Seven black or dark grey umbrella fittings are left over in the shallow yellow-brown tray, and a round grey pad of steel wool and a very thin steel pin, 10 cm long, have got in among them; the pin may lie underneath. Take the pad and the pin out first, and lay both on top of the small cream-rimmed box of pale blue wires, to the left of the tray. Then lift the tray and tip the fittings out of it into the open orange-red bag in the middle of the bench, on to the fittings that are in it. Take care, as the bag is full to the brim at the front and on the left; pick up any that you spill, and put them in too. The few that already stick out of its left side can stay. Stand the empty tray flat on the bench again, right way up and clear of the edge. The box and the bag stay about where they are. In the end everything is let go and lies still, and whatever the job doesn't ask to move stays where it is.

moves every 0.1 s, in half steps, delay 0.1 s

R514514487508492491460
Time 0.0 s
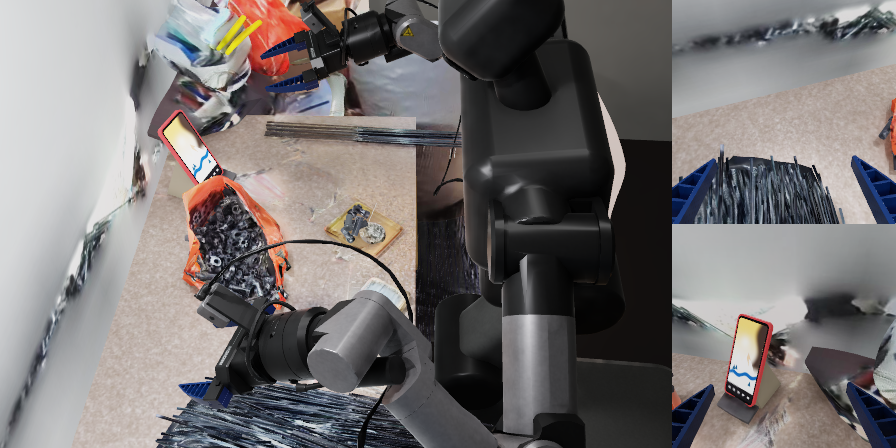C548 R465722551405527483483501599102e592729562 L452726391424558528534498594102e556716345

R530528471518484479460
R536532467524482475460
R536532467523482477470
R536532467521480476483
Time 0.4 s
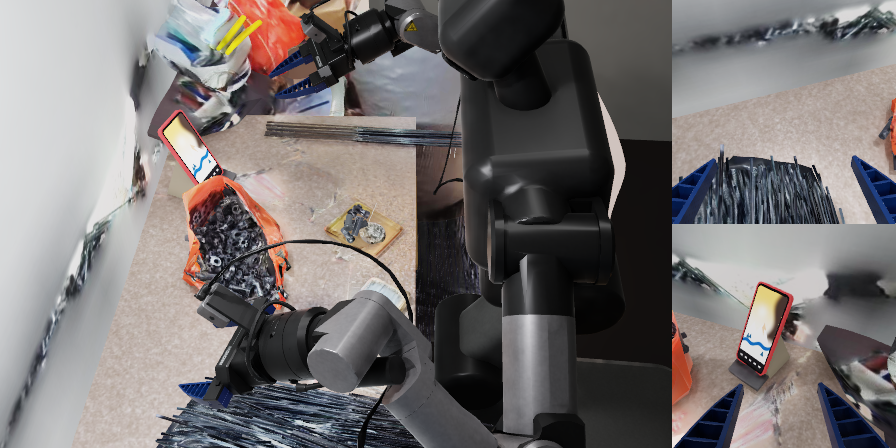C548 R471728545413544477471491595046e591723568 L452726391424558528534498594102e556716345

R536534465522480474494
R536534467524482475500
R537532464523480477500
R536532465521480476500
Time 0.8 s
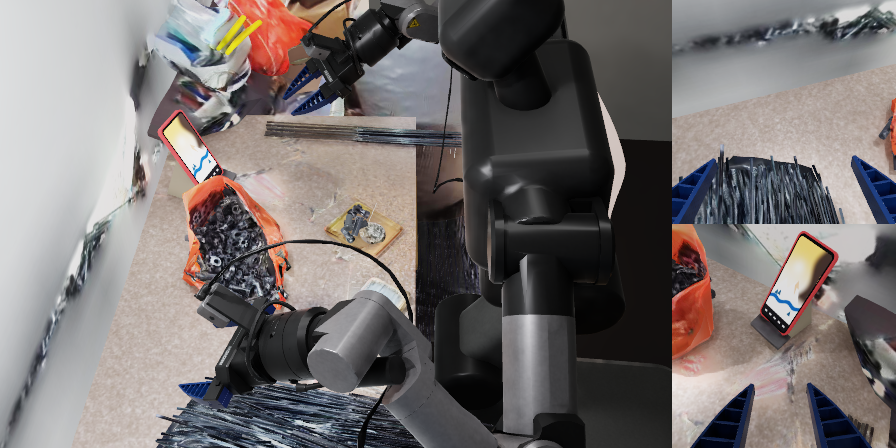C548 R479736538426563475456483588040e588714575 L452726391424558528534498594102e556716345

R536532467521480476500
R537530468521480476500
R540532467521480476500e457420534
R539532469523480477500e451406533
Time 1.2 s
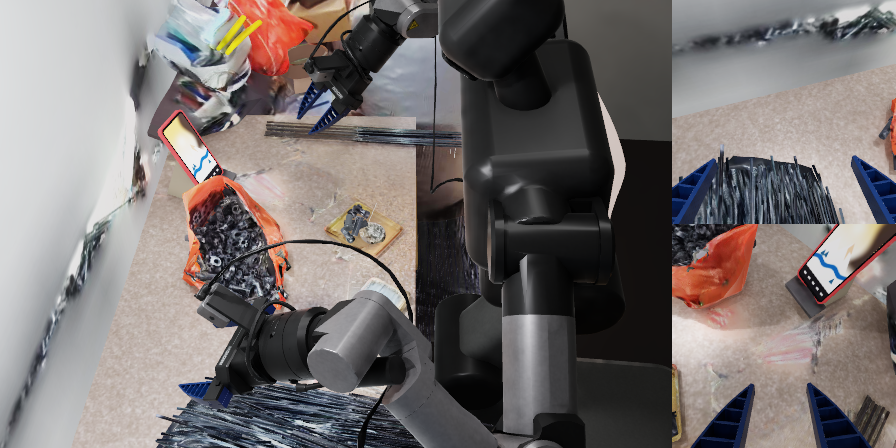C548 R487742532442578476441480579040e580703581 L452726391424558528534498594102e556716345

R540534472524480475500
R540532472524480475500
R540530473523478477500e427424504
R541530474521478476500e424448496
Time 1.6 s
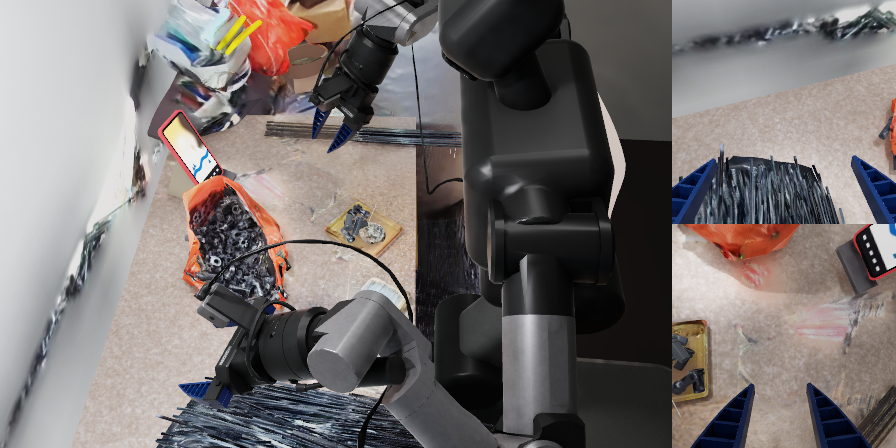C548 R495749526460590483427481566040e567690584 L452726391424558528534498594102e556716345

R542530479524480475500
R537528474523480477500
R536528465518480477500e412510471
R537530468518480477500e411466469
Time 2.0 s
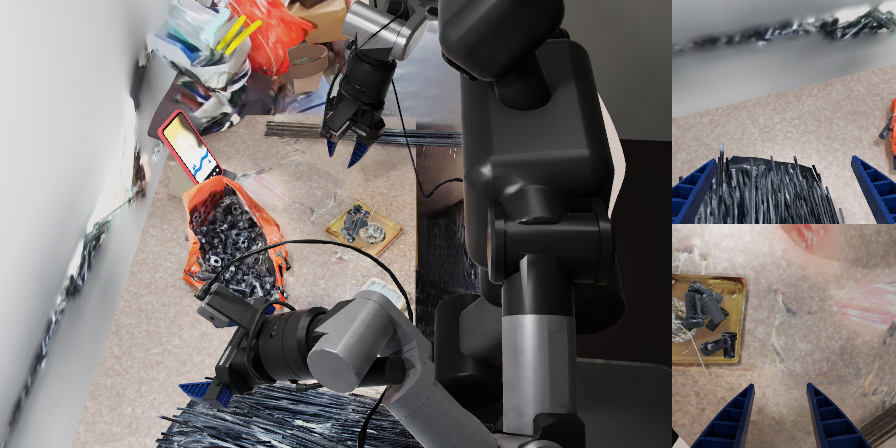C548 R505756521479598493416486553040e550687580 L452726391424558528534498594102e556716345

R538528477523480477500
R533526479521482481500
R528522481518484484500
R523518486515486485500
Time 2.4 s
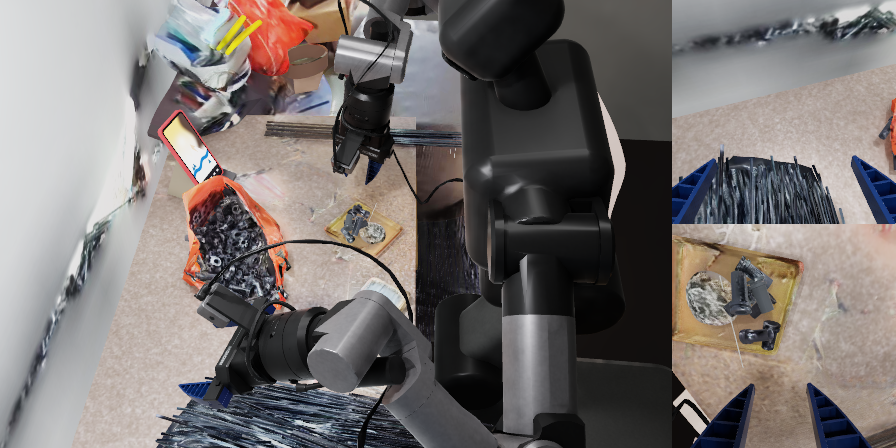C548 R512762516494600505409493540040e535682573 L452726391424558528534498594102e556716345

R511508494508492492500
R509506495507494494500
R512510492508494492500e473484476
R512510492506494492500e472482473
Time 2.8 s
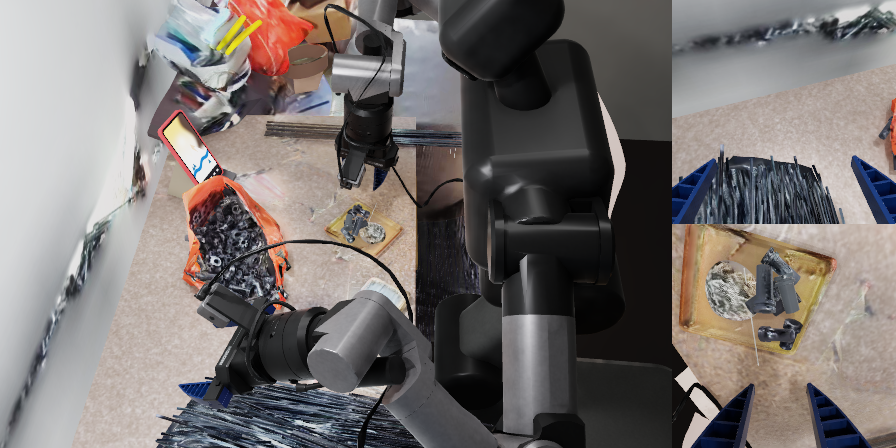C548 R515764515500599511406496535040e528680567 L452726391424558528534498594102e556716345

R509508495505496493500
R509508495507496494500
R511508494507494494500
R511508494505494493500e479476474
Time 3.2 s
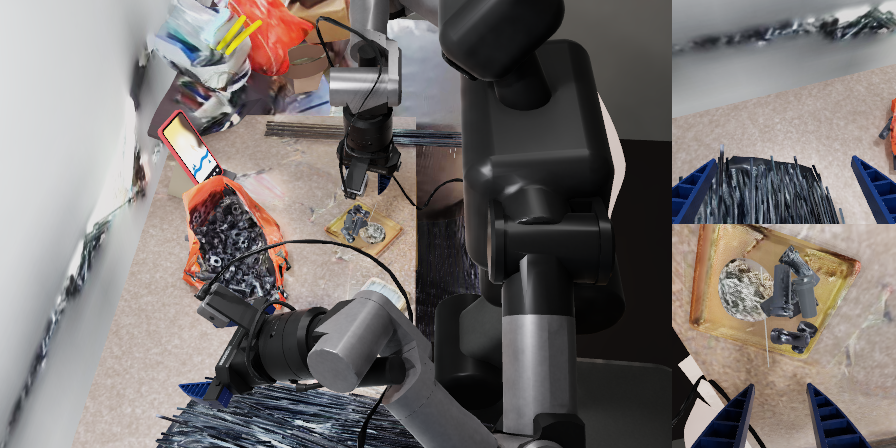C548 R517766514504599515405499531040e523678562 L452726391424558528534498594102e556716345

R508506497e483464478
hold
hold
hold
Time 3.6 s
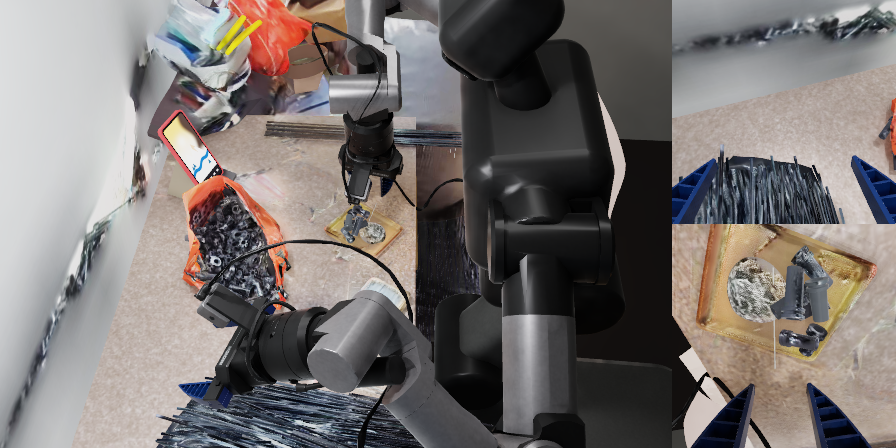C548 R518766513506598517405500530040e521675560 L452726391424558528534498594102e556716345

hold
R505520504500502500472
R509538508500502500472
R518540510501502498484
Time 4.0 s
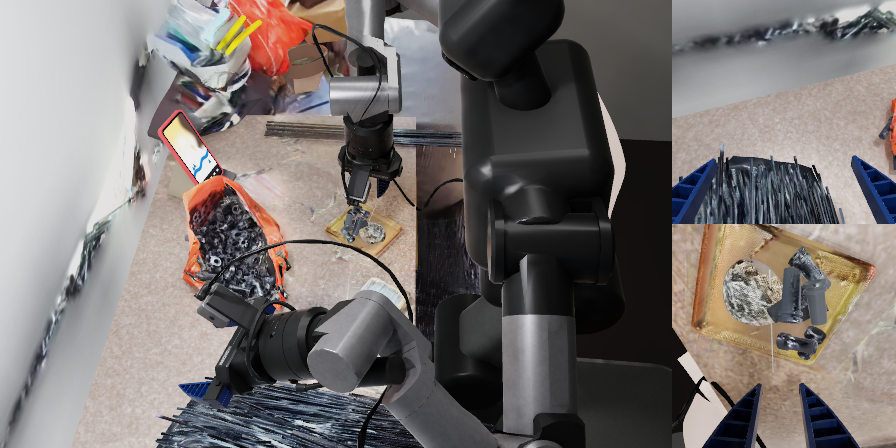C548 R518770514505599516405500531015e521675560 L452726391424558528534498594102e556716345

R517532507e495492491
R511520505e492476488
R501514509
R500516504
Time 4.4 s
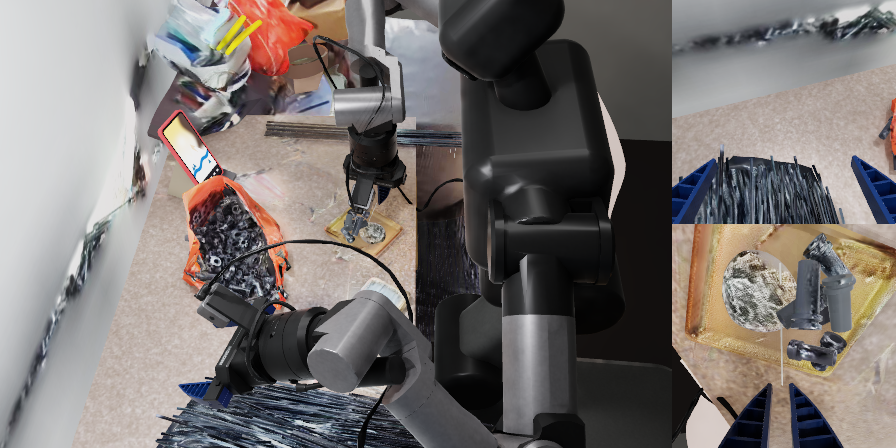C548 R520775515506598516405500531013e520675559 L452726391424558528534498594102e556716345

R503516503
R505516504e495492491
R503516503e493492491
R498514506
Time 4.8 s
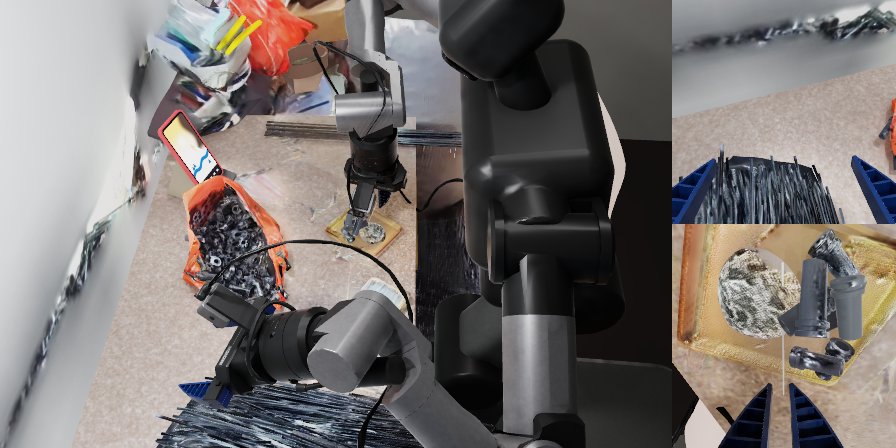C548 R520779516506598516405500531013e520676558 L452726391424558528534498594102e556716345

R501512503
R504508502
R502504501
hold
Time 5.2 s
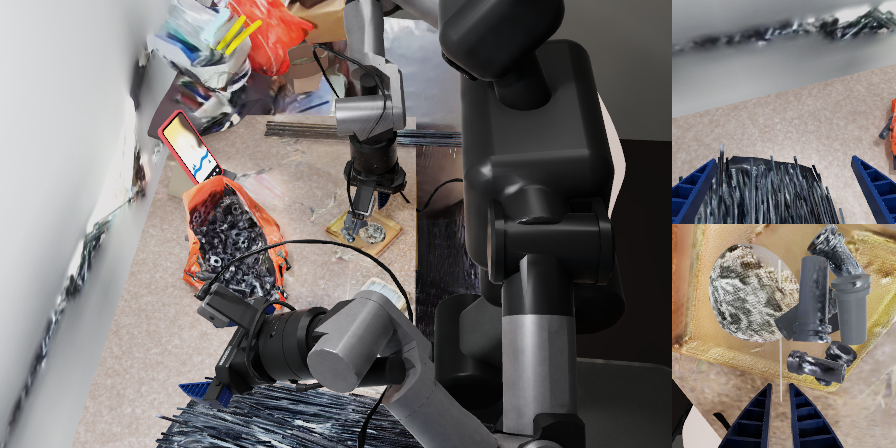C548 R521780516506598517405500531013e519676558 L452726391424558528534498594102e556716345

hold
R502500501500500500487
R502500501500500500487
hold
